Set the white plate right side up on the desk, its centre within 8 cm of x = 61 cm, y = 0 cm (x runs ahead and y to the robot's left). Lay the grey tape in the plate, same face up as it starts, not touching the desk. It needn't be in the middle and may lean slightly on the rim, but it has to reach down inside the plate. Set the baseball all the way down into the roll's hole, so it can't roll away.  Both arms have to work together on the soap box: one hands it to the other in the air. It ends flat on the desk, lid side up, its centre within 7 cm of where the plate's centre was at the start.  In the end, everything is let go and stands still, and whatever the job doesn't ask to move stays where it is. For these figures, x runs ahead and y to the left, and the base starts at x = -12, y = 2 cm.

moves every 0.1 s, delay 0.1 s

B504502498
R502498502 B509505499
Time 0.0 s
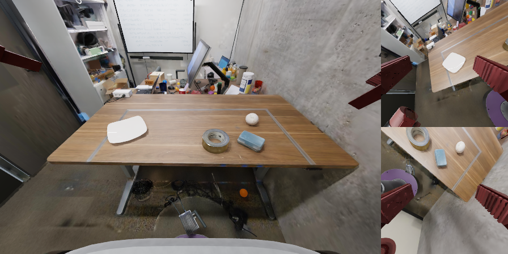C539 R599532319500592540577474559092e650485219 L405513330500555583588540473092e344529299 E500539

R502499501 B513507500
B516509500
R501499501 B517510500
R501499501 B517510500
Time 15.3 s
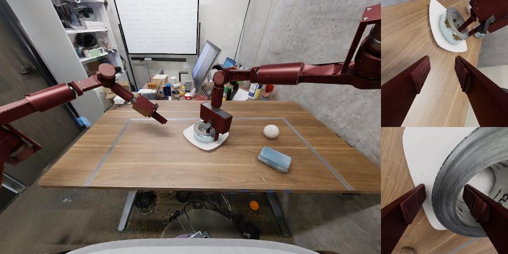C540 R529620374499600499443500582054e594518317 L468603383574566492544442432036e359560316 E500539

hold
R501486500
R501472500
R504456501
R508445502
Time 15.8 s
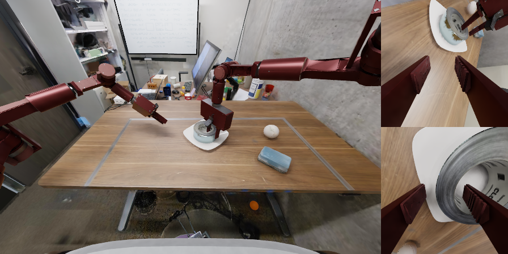C540 R529613374500600499443501582054e595515316 L468602383574566492544442432036e359560316 E500539

R529459506501508500538
R549478508501516500538
R559490509500517500515
R560496510500517500500
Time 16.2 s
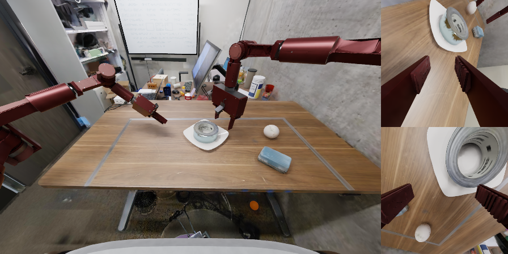C540 R544598376500600500456500590092e603508310 L468602383574566492544442432036e359560316 E500539

R560499509500517500500
R560499509500516501500
R560499510500516500500
R560498509500517500500
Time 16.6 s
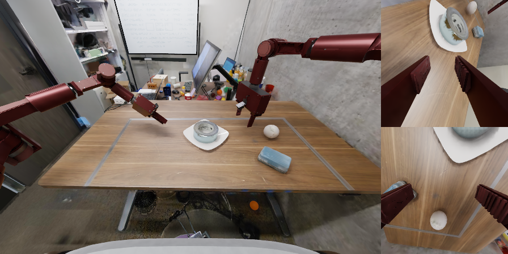C540 R570597380500600499480501598092e619506306 L468602383574566492544442432036e359560316 E500539

R560499509500517500500
R560500509500516500500
R558506509500512500500
R557511509500508500500
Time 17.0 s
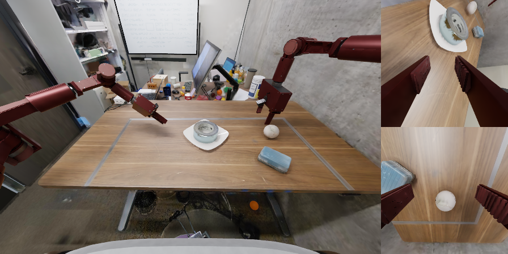C540 R595597384500600500504500600092e630508303 L468602383574566492544442432036e359560316 E500539

R543512506500504500500
R530511504
R515506502
R503502500
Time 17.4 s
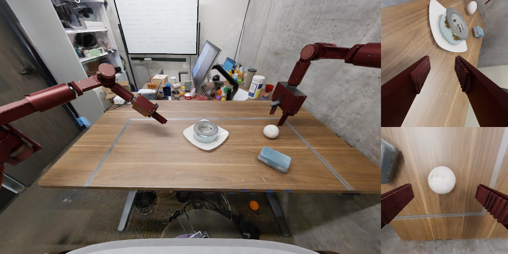C540 R612601386500600500510500600092e637511301 L468602383574566492544442432036e359560316 E500539

hold
hold
R499512497
R498525494
R499530494
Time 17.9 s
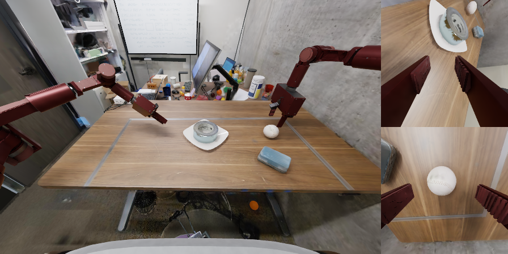C540 R611605386500600500509500600092e638512302 L468602383574566492544442432036e359560316 E500539

R500532497
R500529498
R500525499
R500514500500500500468
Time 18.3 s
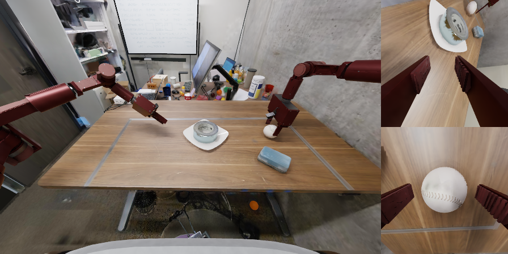C540 R611618385500600500509500600092e640515303 L468602383574566492544442432036e359560316 E500539

R500505499500500500468
R500501500500500500487
R500500500500500500487
R500500500500500500487
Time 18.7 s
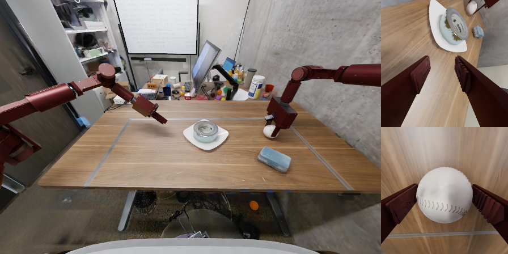C540 R611620385500600500509500600073e639516304 L468602383574566492544442432036e359560316 E500539

hold
R496486500
R491473500
R479460500
R467452500
R455462501
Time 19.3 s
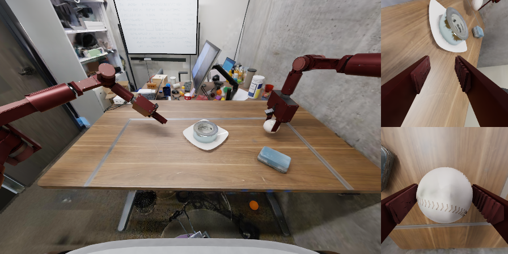C540 R606608384500600499509501600073e636512303 L468602383574566492544442432036e359560316 E500539

R446475501
R440488500
R438498499
R438501499
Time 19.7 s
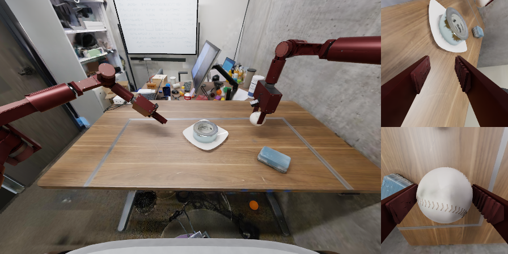C540 R582598384500600500510500600073e623507306 L468602383574566492544442432036e359560316 E500539

R438502500
R437502500
R437502499
R438502499
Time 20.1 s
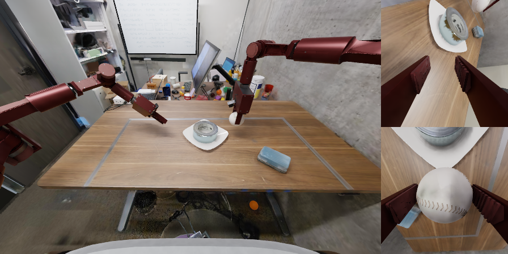C540 R555599385500600500510500600073e605509311 L468602383574566492544442432036e359560316 E500539

R439502499
R452502499
R466502499
R483501499
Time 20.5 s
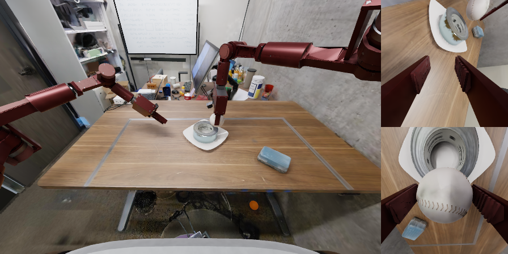C540 R532600384500600500509500600073e589513315 L468602383574566492544442432036e359560316 E500539

R496500499
hold
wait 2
R490502502
R481505503
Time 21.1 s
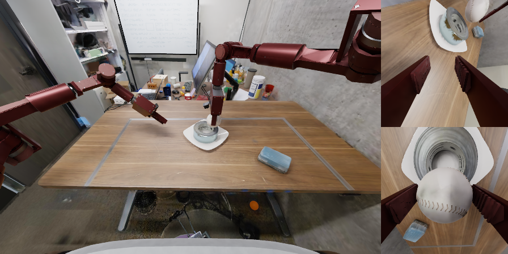C540 R530600385500600500509500600073e585515315 L468602383574566492544442432036e359560316 E500539

R480511502
R481516501
R489518501
R495519500
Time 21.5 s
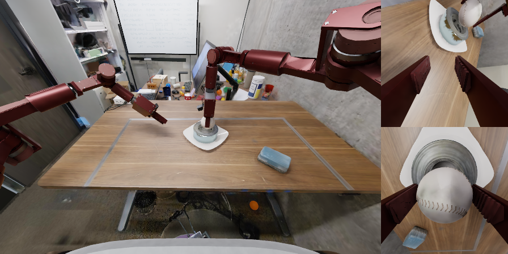C540 R522605385500600499509501600073e579519317 L468603383574566492544442432036e359560316 E500539

R498517500
R500516500e506511506
R500509500500500500514e507509505
R500504500500500501509
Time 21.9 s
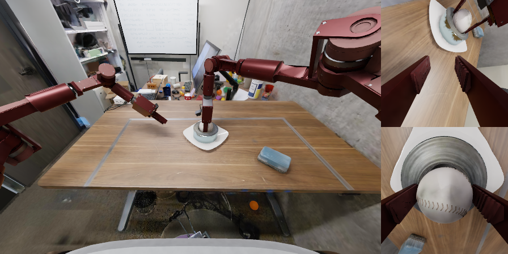C540 R521612385500600500509500600077e579523319 L468603383574566492544442432036e359560316 E500539

hold
hold
hold
hold
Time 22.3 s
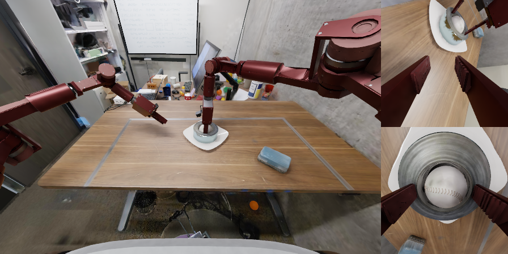C540 R521613385500600499509501600082e581523319 L468603383574566492544442432036e359560316 E500539

R500487500
R500474500
R514467492501503501510
R528466483501507502510
R541479477502509504500
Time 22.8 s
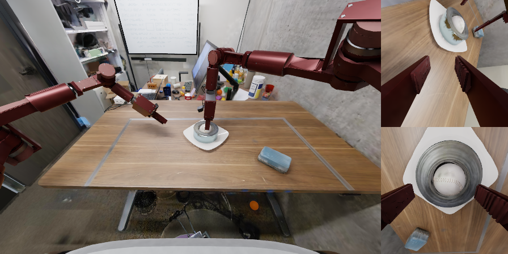C540 R524603382499600500512501599090e586517316 L468603383574566492544442432036e359560316 E500539

R549493474503510505500
R551497472502511505500
R551498471502511505500
R550498472502511505500
